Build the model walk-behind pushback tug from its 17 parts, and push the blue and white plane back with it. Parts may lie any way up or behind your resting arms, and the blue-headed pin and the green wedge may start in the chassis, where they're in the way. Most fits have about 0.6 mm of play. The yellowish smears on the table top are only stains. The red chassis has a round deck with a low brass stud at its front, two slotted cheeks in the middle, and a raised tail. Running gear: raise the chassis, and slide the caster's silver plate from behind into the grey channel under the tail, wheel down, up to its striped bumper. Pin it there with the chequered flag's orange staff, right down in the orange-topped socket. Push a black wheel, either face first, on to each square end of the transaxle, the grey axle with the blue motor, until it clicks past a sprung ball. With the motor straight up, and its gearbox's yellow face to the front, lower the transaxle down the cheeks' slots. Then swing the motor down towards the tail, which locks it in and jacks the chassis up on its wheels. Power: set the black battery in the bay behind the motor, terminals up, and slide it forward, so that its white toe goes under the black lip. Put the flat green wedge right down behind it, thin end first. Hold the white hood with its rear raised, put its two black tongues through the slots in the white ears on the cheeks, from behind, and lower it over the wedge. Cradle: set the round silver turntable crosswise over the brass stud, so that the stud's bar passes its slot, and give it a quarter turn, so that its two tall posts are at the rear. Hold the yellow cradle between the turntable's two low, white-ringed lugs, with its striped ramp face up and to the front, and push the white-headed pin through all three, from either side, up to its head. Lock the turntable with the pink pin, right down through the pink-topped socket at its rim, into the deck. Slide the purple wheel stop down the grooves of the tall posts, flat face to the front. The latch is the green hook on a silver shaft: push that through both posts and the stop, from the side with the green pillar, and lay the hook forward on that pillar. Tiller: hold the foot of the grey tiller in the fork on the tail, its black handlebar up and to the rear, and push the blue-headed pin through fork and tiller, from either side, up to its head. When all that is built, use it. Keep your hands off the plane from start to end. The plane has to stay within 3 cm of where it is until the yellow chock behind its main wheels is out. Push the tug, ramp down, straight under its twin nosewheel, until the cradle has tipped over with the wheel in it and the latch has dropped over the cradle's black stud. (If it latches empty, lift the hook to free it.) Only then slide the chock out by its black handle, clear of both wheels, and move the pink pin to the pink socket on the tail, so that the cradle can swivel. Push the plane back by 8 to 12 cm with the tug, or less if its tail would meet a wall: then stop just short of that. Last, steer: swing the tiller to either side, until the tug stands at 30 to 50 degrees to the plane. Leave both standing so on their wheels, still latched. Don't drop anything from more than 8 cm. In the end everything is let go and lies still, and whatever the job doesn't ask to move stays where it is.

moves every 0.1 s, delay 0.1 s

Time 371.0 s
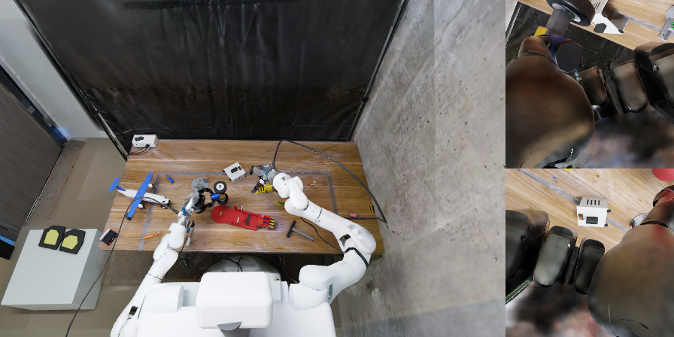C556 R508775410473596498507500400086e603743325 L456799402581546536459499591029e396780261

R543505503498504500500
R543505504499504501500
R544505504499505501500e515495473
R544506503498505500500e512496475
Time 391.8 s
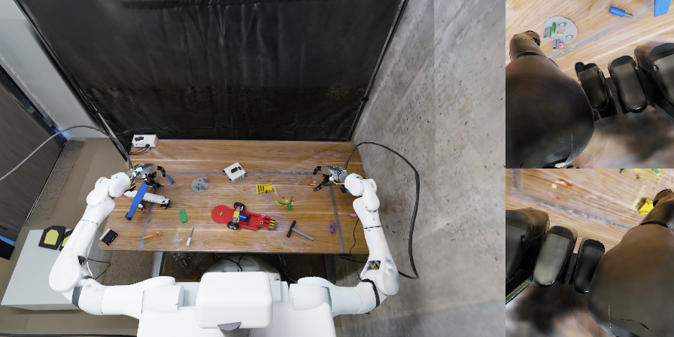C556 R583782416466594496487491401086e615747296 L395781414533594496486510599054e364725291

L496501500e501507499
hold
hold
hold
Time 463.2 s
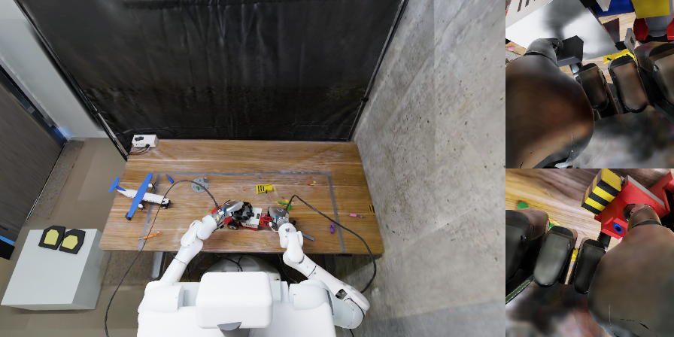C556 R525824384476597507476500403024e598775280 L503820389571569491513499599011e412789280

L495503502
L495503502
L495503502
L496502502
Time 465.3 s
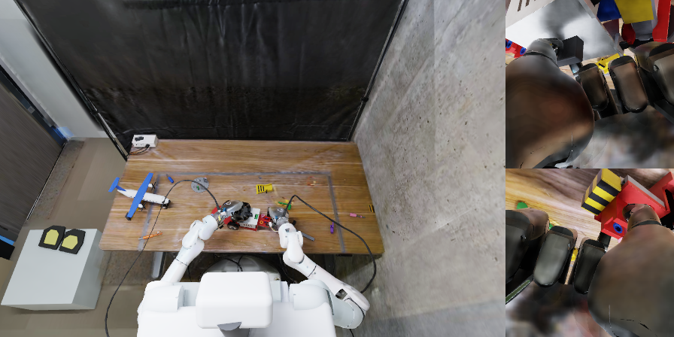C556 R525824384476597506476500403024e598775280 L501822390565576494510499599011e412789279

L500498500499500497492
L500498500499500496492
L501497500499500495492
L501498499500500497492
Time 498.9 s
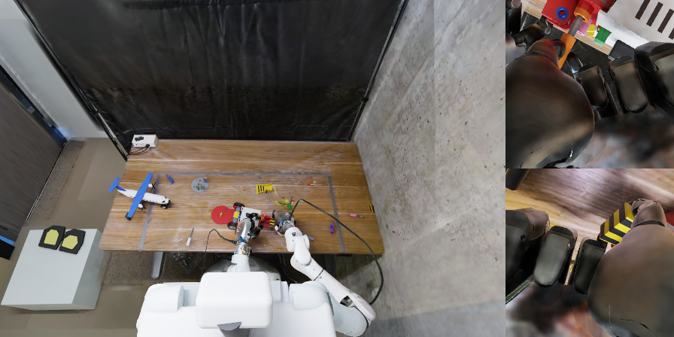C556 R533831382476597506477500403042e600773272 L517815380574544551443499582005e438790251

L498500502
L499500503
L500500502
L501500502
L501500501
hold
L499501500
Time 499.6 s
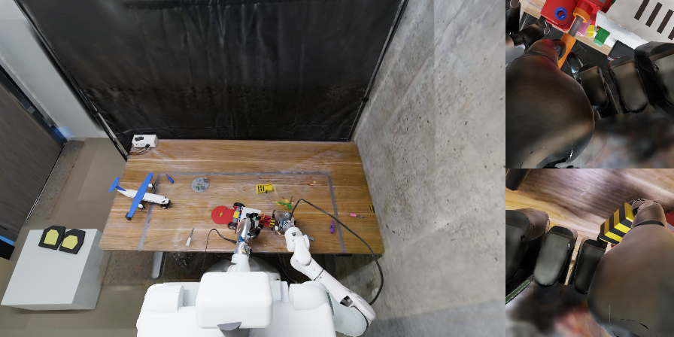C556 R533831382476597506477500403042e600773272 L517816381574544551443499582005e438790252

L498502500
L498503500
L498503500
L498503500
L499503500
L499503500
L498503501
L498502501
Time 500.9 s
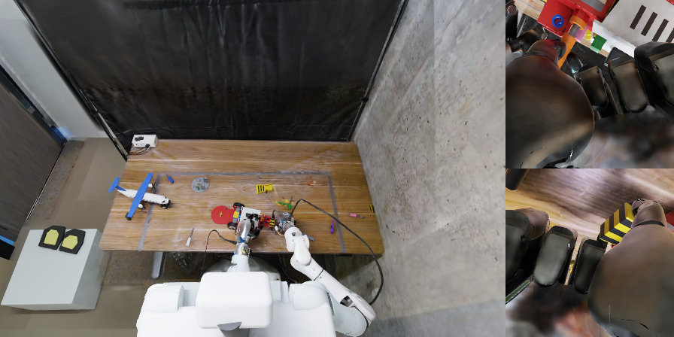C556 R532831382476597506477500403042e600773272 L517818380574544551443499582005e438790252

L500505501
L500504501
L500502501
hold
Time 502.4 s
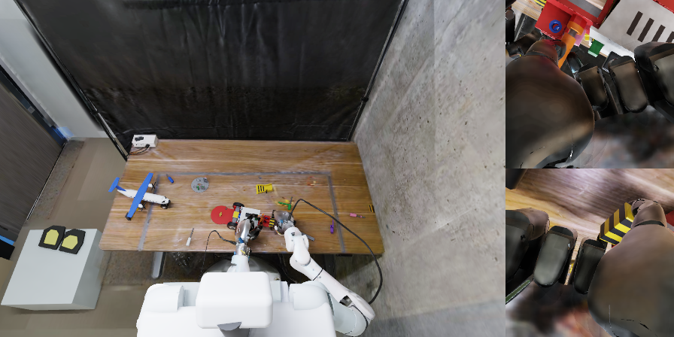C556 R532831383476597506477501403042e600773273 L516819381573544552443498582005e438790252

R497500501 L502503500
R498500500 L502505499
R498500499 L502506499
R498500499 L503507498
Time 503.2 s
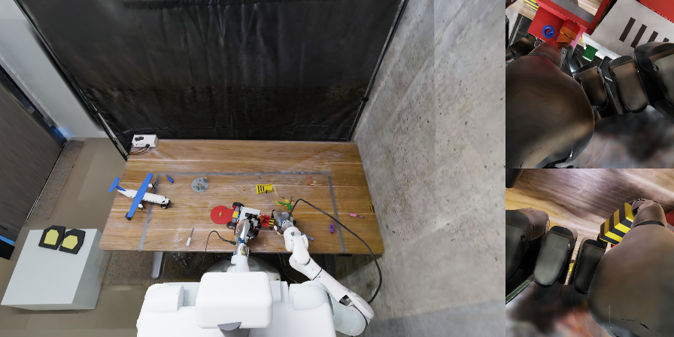C556 R531831383476597506477500403042e600774273 L515822381573544552442498582000e438790253

hold
L502499499
L502499499
L502499499
R501500500500500500529 L502499499500500500540
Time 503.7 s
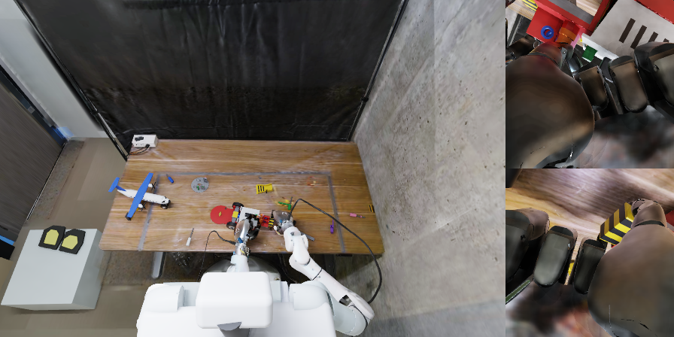C556 R531831383475597506477500403042e600774273 L515822382572545552442498582000e438790253

R501500500500500500529 L502499499500500500540
R499500499500500500524 L504499498500501499540
L502499499500501499533
L501500499500500500523
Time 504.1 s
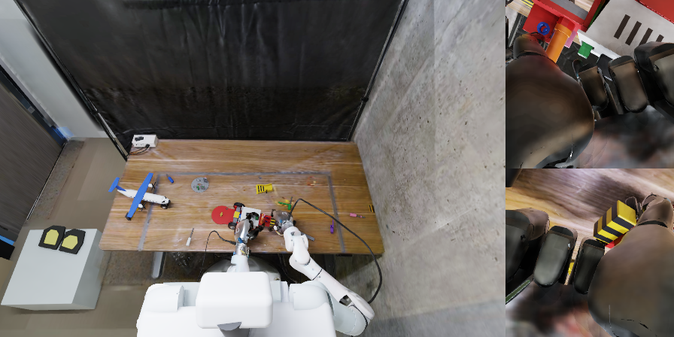C556 R531831383476597506477500403065e600774273 L515821382573544553442498582051e438790253

L500501500500500500510
hold
hold
hold
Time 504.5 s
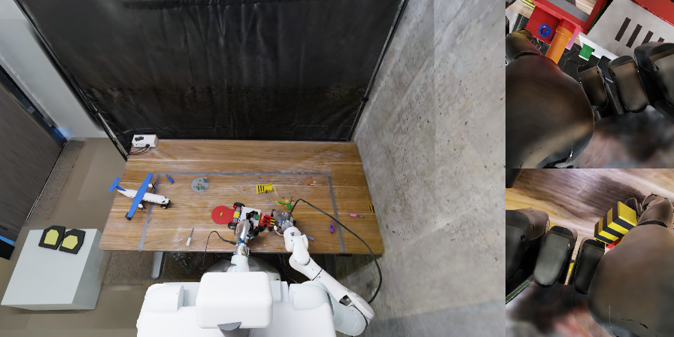C556 R531831383476597506477500403065e600774273 L516822381573544552442498582067e438790253

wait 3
R502498500 L497498499
R504495499 L494496497
R508491498 L490495493
R512489497 L487495491
R519482498 L479490488499500502500
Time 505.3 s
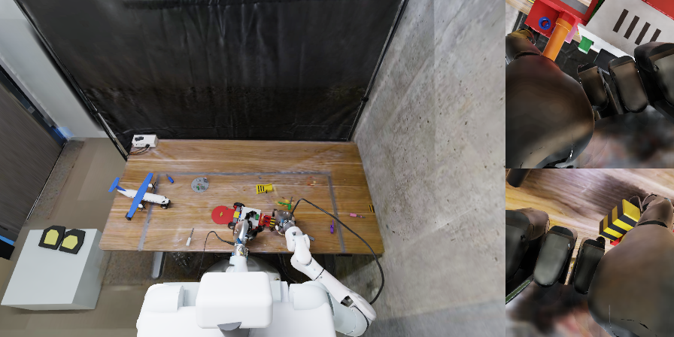C556 R533829382475597506477500403065e601772272 L513820380573544552442498582067e435790251

R525477499 L473485487499501503500
R520481501 L478487490
R525479511499499501500 L471482498499502506500
R531473520498497502500 L461475504498505510500
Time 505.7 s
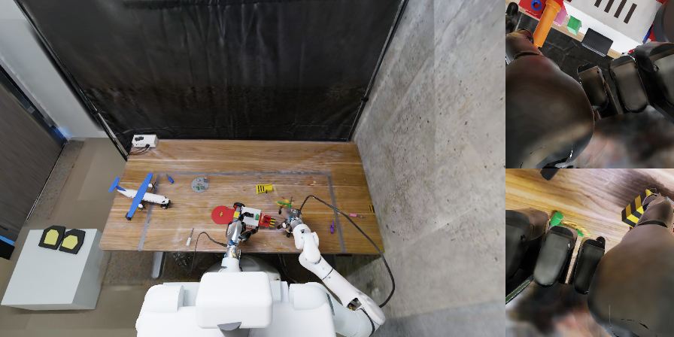C556 R540821382474597505478499403065e606766270 L505815376572547550444497583067e428788246

R540468529500500500500 L456471510499505511500
R535472525500500500500 L461476511499504511500
R528474522 L465480511499504510500
R520483516 L478485509500503506500
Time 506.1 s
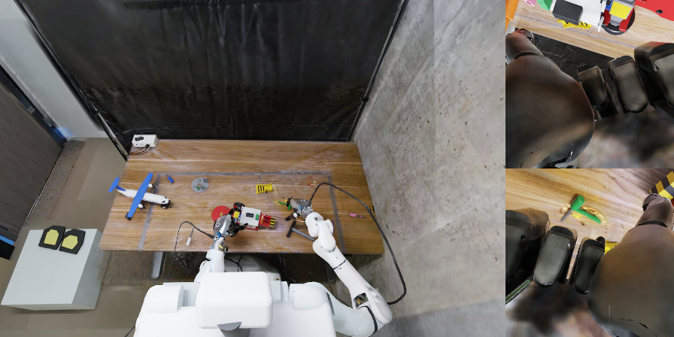C556 R552812390472596502480496402065e610762273 L491807378568559543451493587067e416786247

R519483515500500501500 L478488511500503507500
R520481516 L475490512499505510500
R529474523500500501500 L467485517500505512500
R518482516 L478488512501503507500
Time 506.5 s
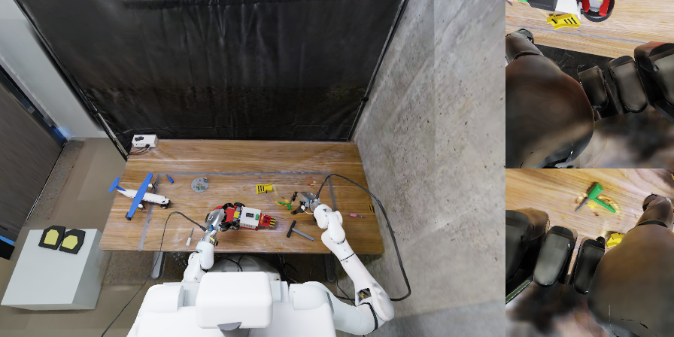C556 R559805396471596500482494402065e611759277 L482803382563568537458490590067e407784252

R519482516501500500500 L479491513500502507500
R520480516499499501500 L477494513498504510500
R528474522500499501500 L470489519499505512500
R519481516 L481490513501503507500
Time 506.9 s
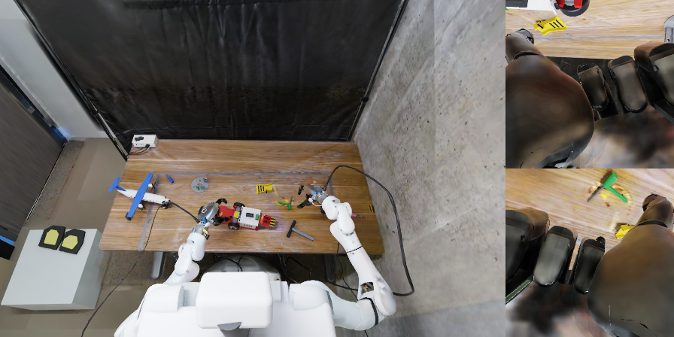C556 R566799401469595498483493402065e613756281 L473801386557576532465488593067e399781258

R519481516500500501500 L481492514501503507500
R521480516 L480497514499505509500
R528473522500500501500 L472495520499505512500
R518481515 L481495514500503508500
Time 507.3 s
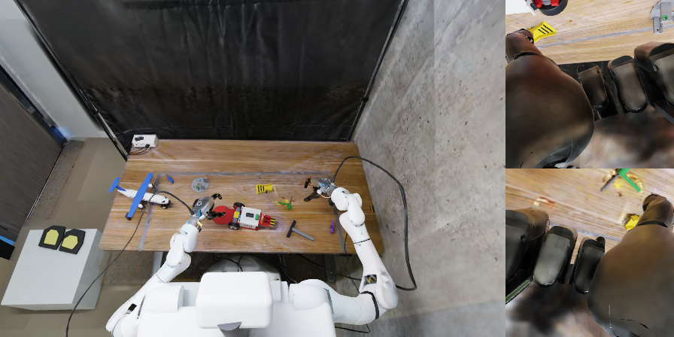C556 R573792407468595497485491402065e614753287 L465800391550582527472486595067e391778265

R518482516 L482496515500503508500
R520480516499499501500 L481500515498505510500
R526474521499499501500 L474498521499505512500
R518480516e499494517 L483496515501503507500
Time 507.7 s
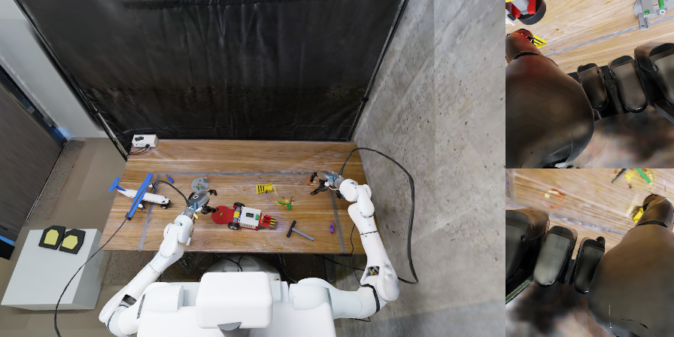C556 R581785413467594495486489402065e615749292 L458799396541589522480485597067e385773273

R508488509e498501508 L481499518500503509500
R500496503 L477504521498506513500e485480528
R500498501 L478501521499505511500
L479502523499505511500
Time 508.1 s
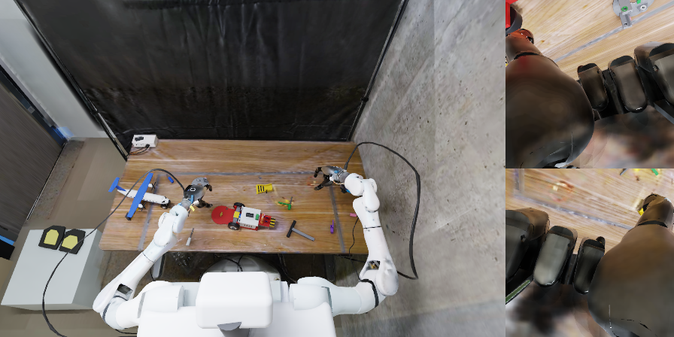C556 R584782416467594495486490401065e614748296 L450800403529594518488484598067e380767281

L479508524497506514500
L481506522498505511500
L483506523499505511500
L481511525498506513500
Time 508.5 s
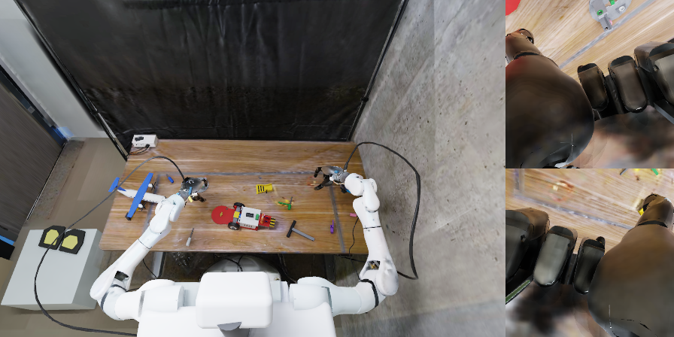C556 R584781416467594495486490401065e614748296 L442803410516598514498487599067e378762291

L483509522498505511500
L485510524499505511500
L485515527498506512500
L488515524498505510500
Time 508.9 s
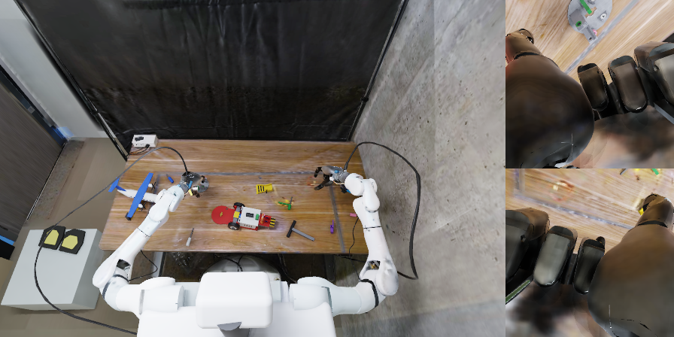C556 R584781416467594495486490401065e614748296 L435808419500599510508490599067e379759300

L491516525498505510500
L494520524498505510500
L496520523498504509500
L498512515499503506500
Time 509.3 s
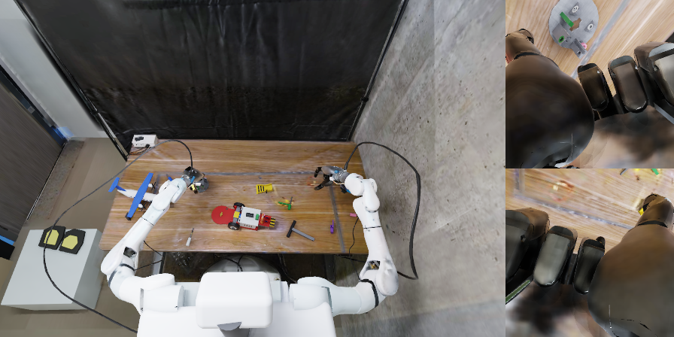C556 R584781416467594495486490401065e614748296 L431815428486599507516495599067e383759310

L500510512499502504500
L500511511499502504500
L502512510499502504500
L502509508499502503500
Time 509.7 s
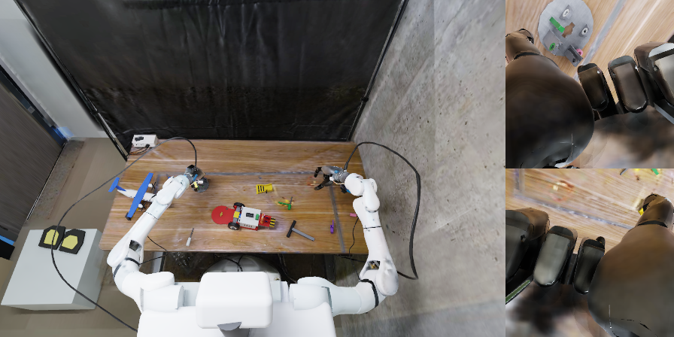C556 R584781416467594495486490401065e614748296 L430819433480598507519497598067e386758316

L502507506
L500506506500501502500
L501506505
L502507504499501502500
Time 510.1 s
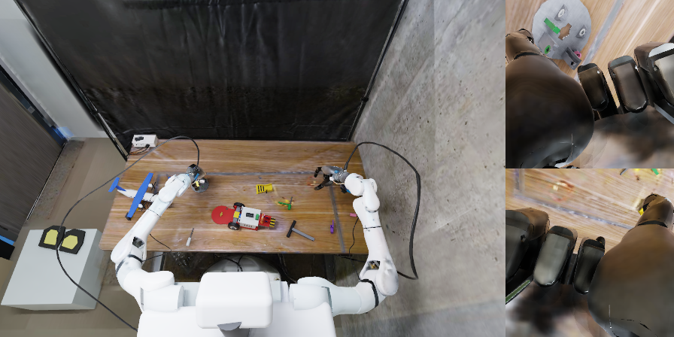C556 R584781416467594495486490401065e614748296 L430822436477597506521498598067e389758319

L501507504
L501504503500501501500
L501502502
hold
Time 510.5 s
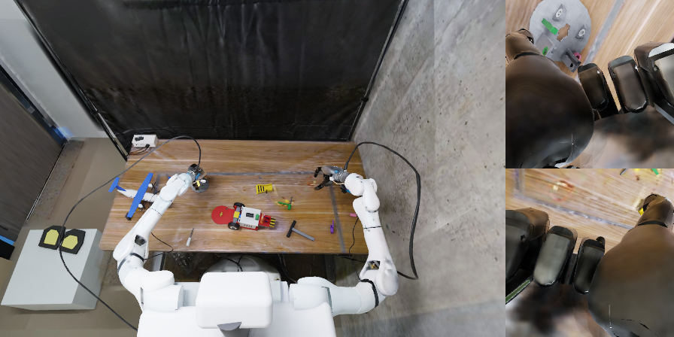C556 R584781416467594495486490401065e614748296 L430824437476597506522499598067e390758321

hold
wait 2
L507508507
L512513514499500501500
L515514514
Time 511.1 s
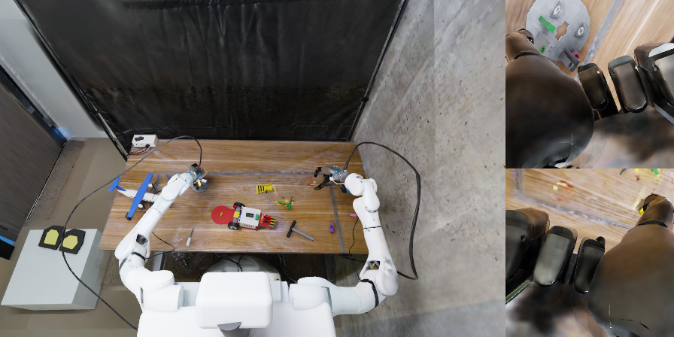C556 R584781416467594495486490401065e614748296 L431826439475597506522499598067e392759322

L510507510
L504508506
L500511504
L500513502
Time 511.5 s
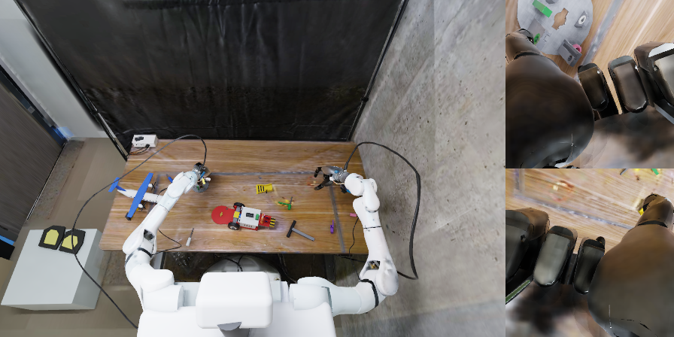C556 R584781416467594495486490401065e614748296 L435830443475597506522500598067e397759327

L500509502
L499507501
L498506501
L498508500
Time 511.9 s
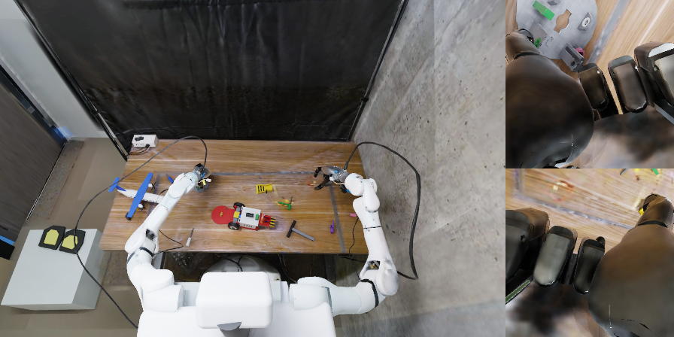C556 R584781416467594495486490401065e614748296 L435833444475597506522500598067e398760327

L498508500
L499507500
L499504499
hold
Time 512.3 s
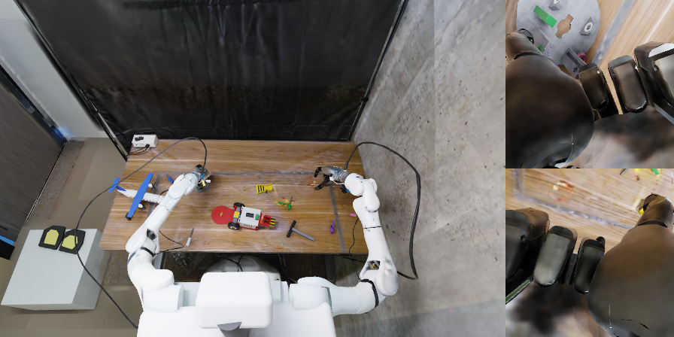C556 R584781416467594495486490401065e614748296 L434836444475597505522500598067e399760327

hold
hold
L500501500500500501460
L500501500500500501460
L500501499500500500460
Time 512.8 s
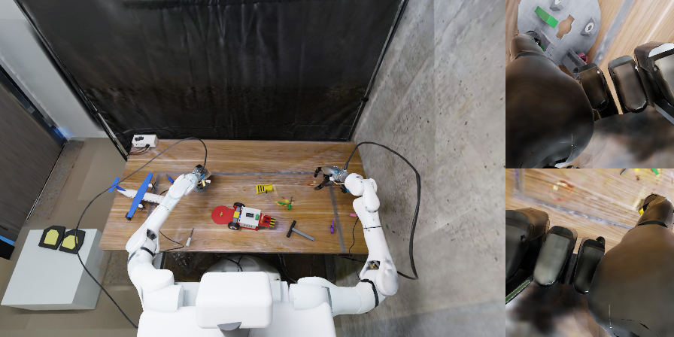C556 R584781416467594495486490401065e614748296 L434836444475597506522500597053e399760327

L500501499500500500460
L500501499500500500460
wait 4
L500485499
L500470499
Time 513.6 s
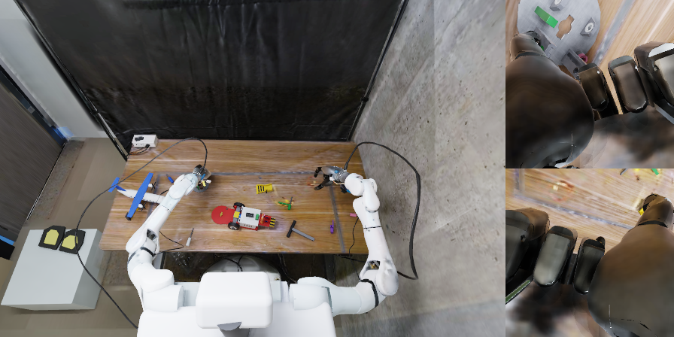C556 R584781416467594495486490401065e614748296 L434836443474597505522501597053e398760327

L505467495501509500490
L509472488502516499490
L509484482501519500490
L508490481501519500490
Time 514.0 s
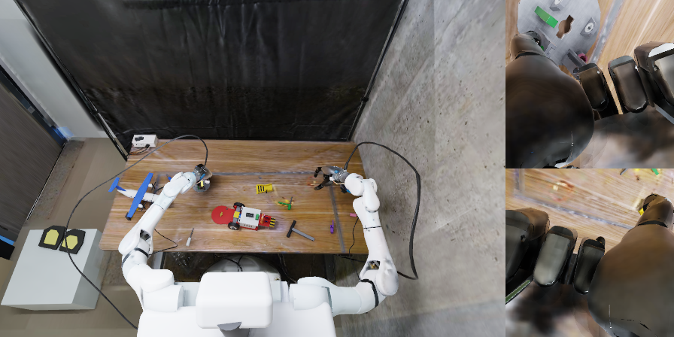C556 R584781416467594495486490401065e614748296 L437827438476597508537501593053e393757325

L510493479501519500490
L510493479501519500490
L510494480500520500490
L510494480500520500490
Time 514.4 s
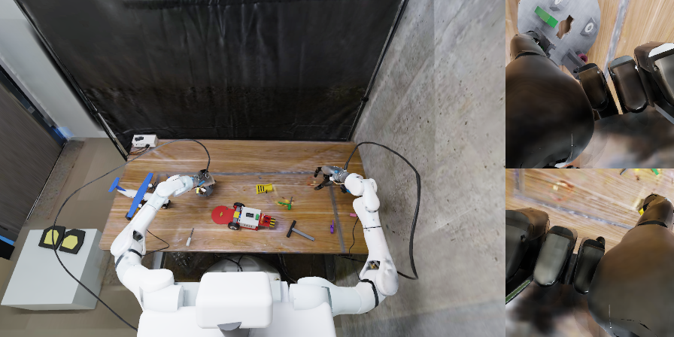C556 R584781416467594495486490401065e614748296 L442826429480597515561501579053e388753324

L509493481501519500490
L509493481501519500490
L510494480501519500490
L510493481501519500490
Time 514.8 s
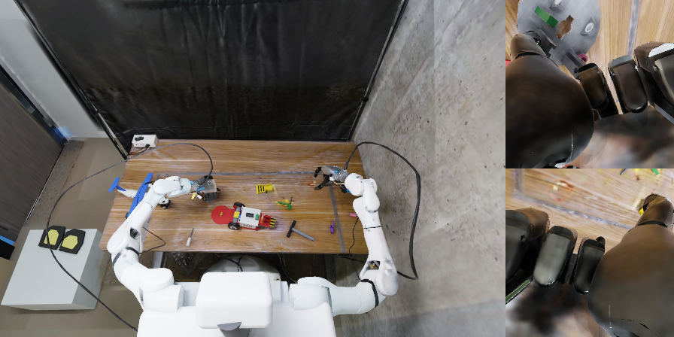C556 R584781416467594495486490401065e614748296 L447825419485597520581501559053e387749325

L511493480500520500490
L512493480500520500490
L513492481501519500490
L514492480501519499490
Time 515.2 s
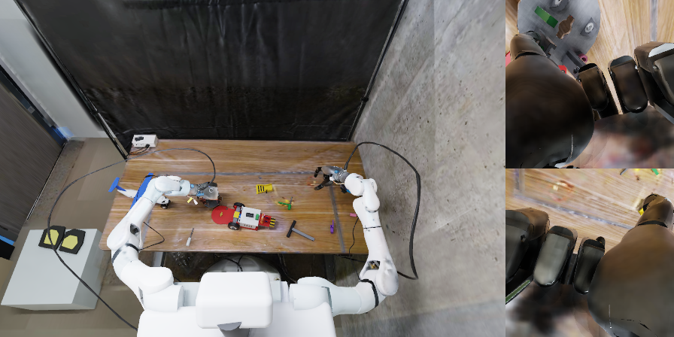C556 R584781416467594495486490401065e614748296 L451825410490597523594501535053e387746328

L515492479500520499490
L515493479500520499490
L516493480500520499490e503482513
L515493479500520500490e503481513
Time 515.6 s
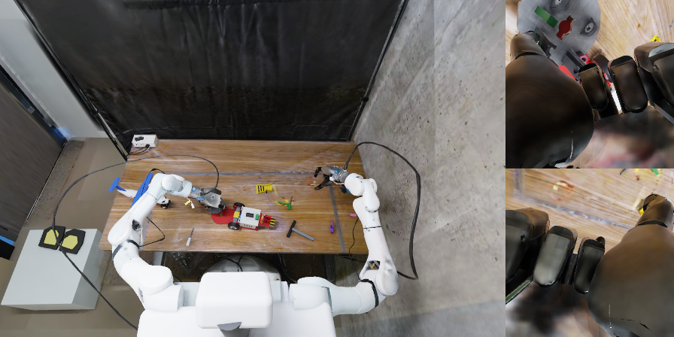C556 R584781416467594495486490401065e614748296 L456824401498597525600500508053e389743331

L511496482501519501490
L511498485501516500490
L511499488501513499490
L507503494501507499490
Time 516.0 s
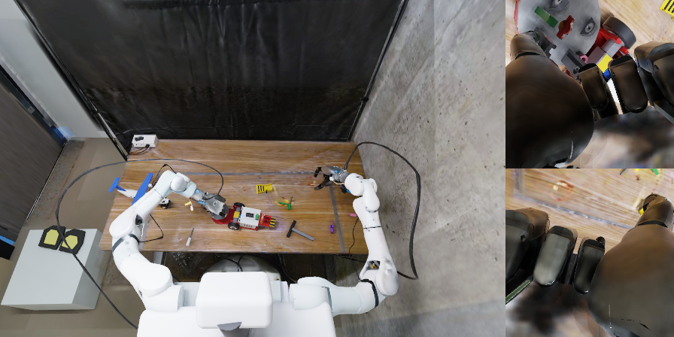C556 R584781416467594495486490401066e614748296 L460824393503597524599501484053e390739334

L504505499
L502506501e502495503
L502507501e502495504
L499506503
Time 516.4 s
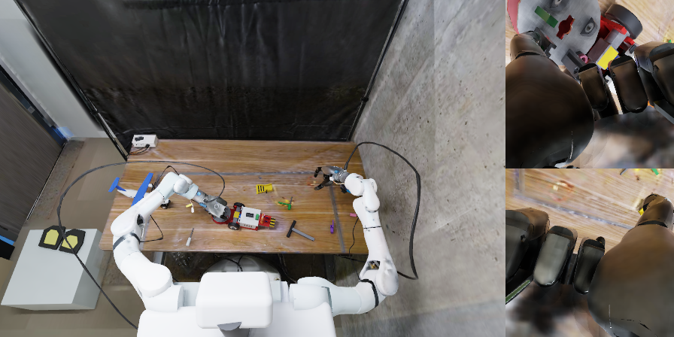C556 R584781416467594495486490401066e614748296 L462827391506597524598499480053e391738335

L499505504
L501505503
L502503502
hold
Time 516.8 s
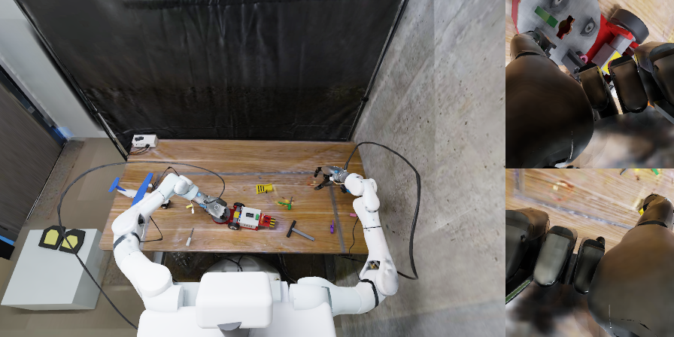C556 R584781416467594495486490401066e614748296 L461829392505597525598500480053e391738336

L502498502
L502498502
L502498502
L501498502
L501498501
L500498501
L500498501
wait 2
